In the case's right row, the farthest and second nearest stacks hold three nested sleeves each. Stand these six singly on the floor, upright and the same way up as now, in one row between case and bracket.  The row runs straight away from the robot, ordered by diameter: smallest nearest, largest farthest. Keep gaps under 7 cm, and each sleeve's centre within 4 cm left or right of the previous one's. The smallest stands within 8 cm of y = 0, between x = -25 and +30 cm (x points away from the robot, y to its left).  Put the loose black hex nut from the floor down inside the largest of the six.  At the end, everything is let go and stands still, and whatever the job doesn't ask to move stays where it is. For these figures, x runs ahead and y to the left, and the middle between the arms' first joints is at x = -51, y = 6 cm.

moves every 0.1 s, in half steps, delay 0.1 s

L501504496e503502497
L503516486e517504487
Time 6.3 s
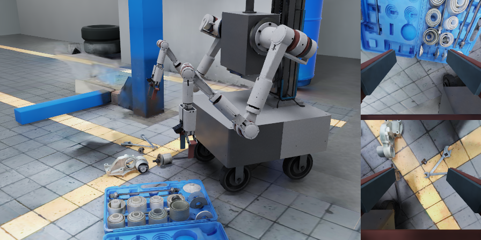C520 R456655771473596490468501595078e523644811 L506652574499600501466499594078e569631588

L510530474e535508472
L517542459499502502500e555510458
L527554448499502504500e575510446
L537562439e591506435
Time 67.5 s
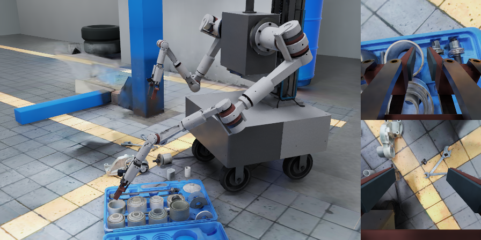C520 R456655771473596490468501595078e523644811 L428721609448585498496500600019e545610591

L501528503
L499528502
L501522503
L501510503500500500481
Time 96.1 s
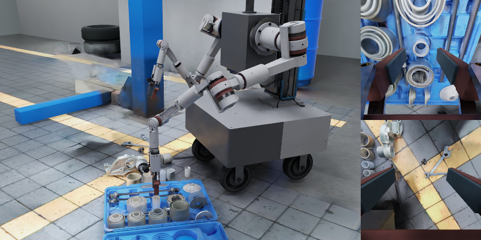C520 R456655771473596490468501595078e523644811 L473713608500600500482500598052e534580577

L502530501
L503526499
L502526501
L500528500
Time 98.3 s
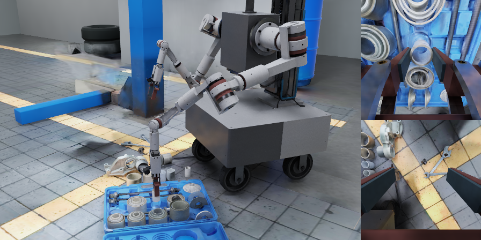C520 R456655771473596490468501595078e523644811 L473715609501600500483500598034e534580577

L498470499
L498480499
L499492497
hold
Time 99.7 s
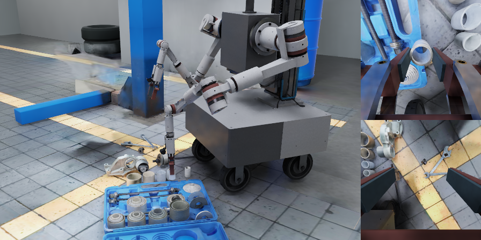C520 R456655771473596490468501595078e523644811 L490715660503600497498503600034e529590600

L578484690509514505490e503538591
L534492576504506501490e503514539
L507498515
hold
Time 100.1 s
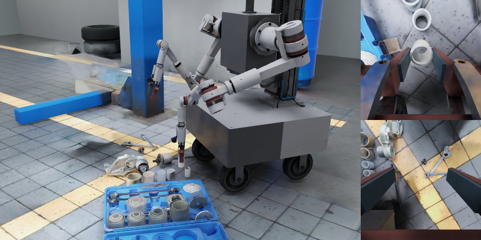C520 R456655771473596490468501595078e523644811 L502713688500600500505500600034e529595613

hold
hold
L503512499
L505524498
L506528496
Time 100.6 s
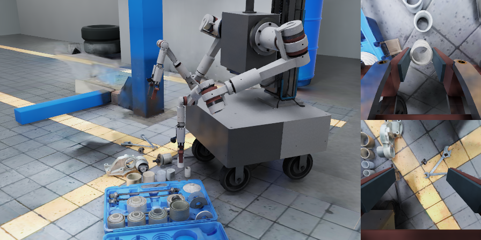C520 R456655771473596490468501595078e523644811 L501714687500600500505500600034e529596614

L506528496
L506528496
L505520498e515524501
L500518506e514524509
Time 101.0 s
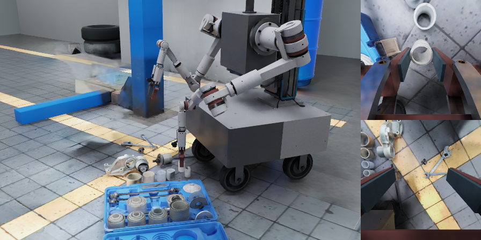C520 R456655771473596490468501595078e523644811 L503720686500600500505500600034e531599615

L498522516
L496524518
L496522518
L496522518
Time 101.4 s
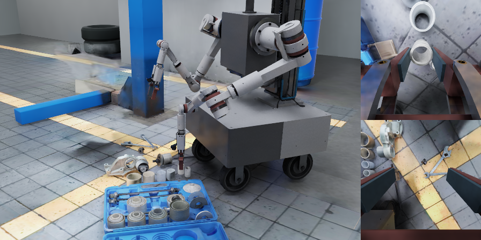C520 R456655771473596490468501595078e523644811 L501724688500600499505501600034e533603618

L496522518
L498516512e515522518
L499518508e516524514
L498524510
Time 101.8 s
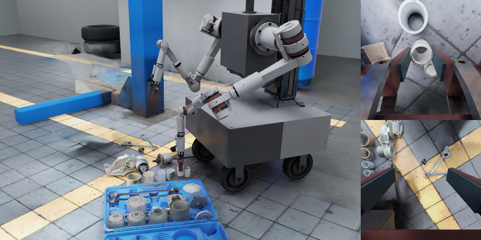C520 R456655771473596490468501595078e523644811 L501729691500600499505501600034e535606623

L499522508
L501516504
L501512503
L499506502500500500518
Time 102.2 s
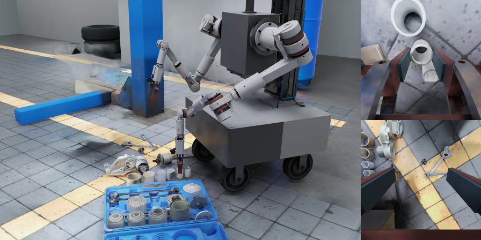C520 R456655771473596490468501595078e523644811 L500732692500600499505501600034e537609626

L501502503500500500518
L502500501500500500515
hold
hold
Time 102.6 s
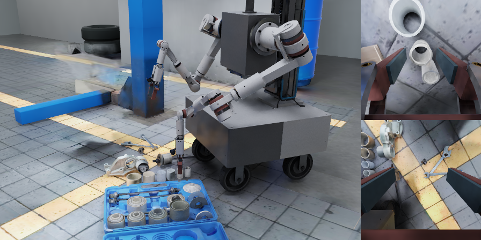C520 R456655771473596490468501595078e523644811 L500733693500600499505501600050e537609626

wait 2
L500488500
L500476500
L498472499e500498483
L498472499e500500483
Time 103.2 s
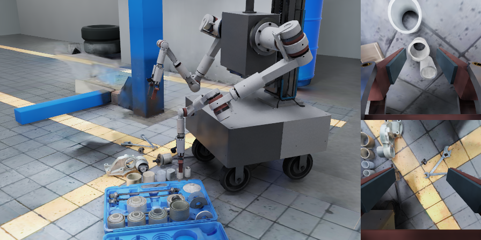C520 R456655771473596490468501595078e523644811 L501730693500600499505501600050e537608625

L500476500
L500476500
L498472499
L497476501
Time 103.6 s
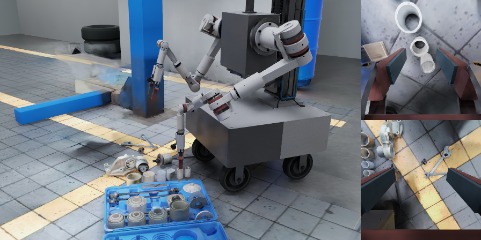C520 R456655771473596490468501595078e523644811 L501724693500600500505500600050e536607622

L498488499
hold
hold
hold
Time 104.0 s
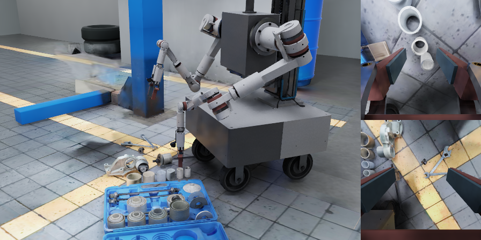C520 R456655771473596490468501595078e523644811 L501722693500600500505500600051e535605620

hold
L495494483e497494486
L486480440498502499500e487476447
L476458385498504499500e479452399
L473432346498504499500e482426362
L476410330497504501500e491406343
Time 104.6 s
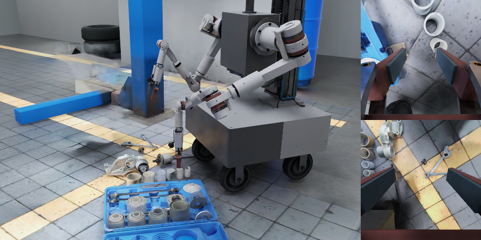C520 R456655771473596490468501595078e523644811 L498716677501600499507501600051e533599607

L487396336e506398347
L500394360502502501500e520402363
L506410394e526418392
L506442436e521448435
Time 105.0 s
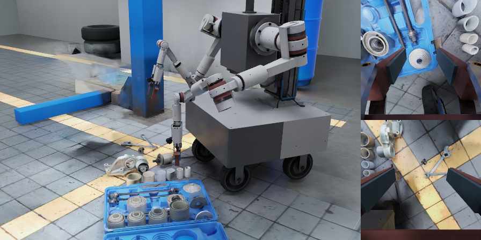C520 R456655771473596490468501595078e523644811 L497696646501600499509501600051e534580578

L500476477e510478474
L499496496
hold
hold
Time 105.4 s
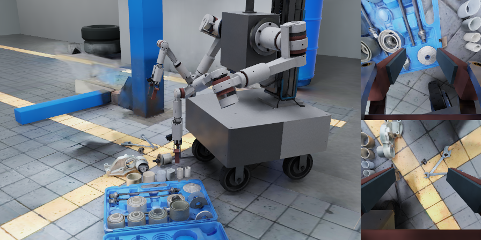C520 R456655771473596490468501595078e523644811 L497691640501600499509501600051e536575571

hold
R496504494e497500501
R485518482499502497500e492496505
R474538465496506492500e484494514
R468560452495510490500e476490519
R464580447494516487500e472488524
